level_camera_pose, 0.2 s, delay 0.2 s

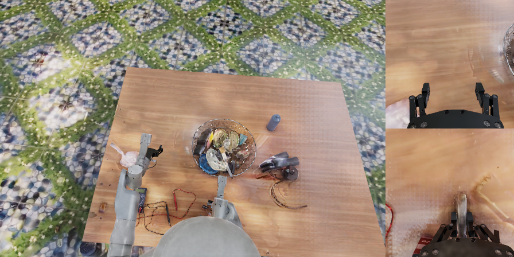R 154 1307 279, 6 95 31, 98 0 -21, 14. L -171 1139 519, 16 57 81, 98 0 -20, 69. Camera 1327, 2 88 48, 100 -3 0
R538827320506595531598500479014 L457785380516557581598500480069

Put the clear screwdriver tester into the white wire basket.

R539814323509590544598500480000
